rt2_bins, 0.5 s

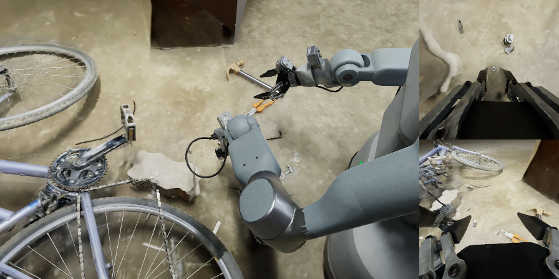R 429 -208 247, 83 12 -55, 14 -99 0, 101. L 466 -14 45, 26 -19 -95, -57 -82 1, 25. Camera 247 559 1052, 24 -51 -83, -90 -43 0

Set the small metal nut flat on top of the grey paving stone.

0 128 128 128 128 128 128 0 122 128 119 130 129 126 190
